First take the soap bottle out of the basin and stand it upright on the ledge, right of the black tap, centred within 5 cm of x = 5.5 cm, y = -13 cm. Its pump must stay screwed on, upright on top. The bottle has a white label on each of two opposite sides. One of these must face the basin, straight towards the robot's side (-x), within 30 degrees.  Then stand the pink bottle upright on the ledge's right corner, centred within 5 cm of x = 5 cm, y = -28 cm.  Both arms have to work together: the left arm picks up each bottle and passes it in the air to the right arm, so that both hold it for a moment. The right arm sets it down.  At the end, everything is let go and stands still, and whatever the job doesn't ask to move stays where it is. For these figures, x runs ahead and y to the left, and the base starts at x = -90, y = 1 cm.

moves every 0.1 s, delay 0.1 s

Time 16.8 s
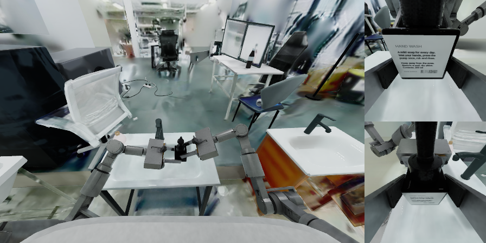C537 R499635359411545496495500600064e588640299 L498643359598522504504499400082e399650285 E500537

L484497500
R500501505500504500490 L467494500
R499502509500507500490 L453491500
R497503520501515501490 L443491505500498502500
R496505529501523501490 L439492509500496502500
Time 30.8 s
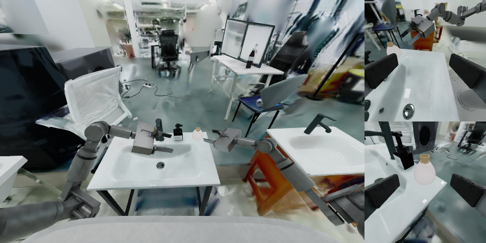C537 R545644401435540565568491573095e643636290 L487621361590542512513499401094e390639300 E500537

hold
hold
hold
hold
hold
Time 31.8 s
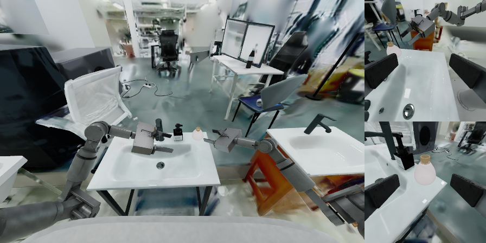C537 R545644401435540565568491573095e643636290 L487621361590542512513499401094e390639300 E500537

hold
hold
hold
hold
hold
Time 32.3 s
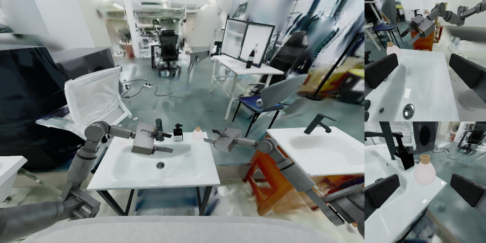C537 R545644401435540565568491573095e643636290 L487621361590542512513499401094e390639300 E500537

done
